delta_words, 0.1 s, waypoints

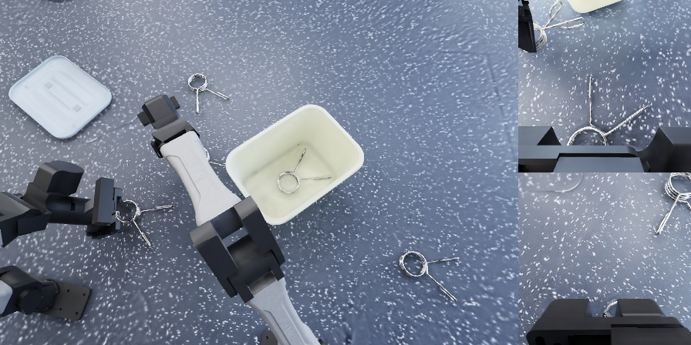R -193 686 301, -25 89 37, 83 0 55, 5. L -344 698 145, 63 77 8, 12 0 -99, 46. Camera 717, -1 93 37, 100 1 0

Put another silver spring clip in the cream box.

R right 7 up 125 near 1 tipaway 6 ccw 9 tipleft 6 close 5 L right 0 tipaway 0 close 1
